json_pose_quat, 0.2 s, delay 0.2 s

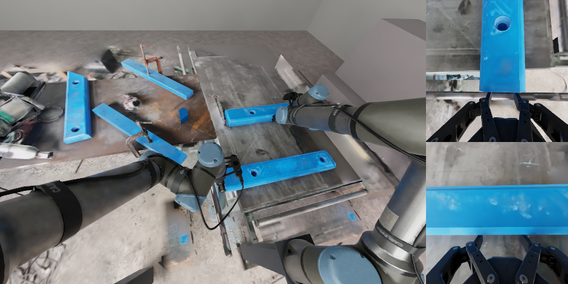R 689 -594 16, 33 2 -95, 5 -100 0, 88. L 354 -133 26, 1 -26 -97, -100 -5 0, 55. Camera 151 8 705, 52 -18 -84, -19 -98 9
{"right": {"position": [0.689, -0.594, 0.016], "rotation": [0.004, -0.986, -0.026, -0.166], "gripper": 0.088}, "left": {"position": [0.354, -0.133, 0.026], "rotation": [0.090, 0.717, -0.685, 0.093], "gripper": 0.055}}

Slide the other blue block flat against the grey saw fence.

{"right": {"position": [0.715, -0.594, 0.015], "rotation": [0.004, -0.984, -0.026, -0.176]}, "left": {"position": [0.355, -0.147, 0.027], "rotation": [0.092, 0.717, -0.685, 0.094]}}
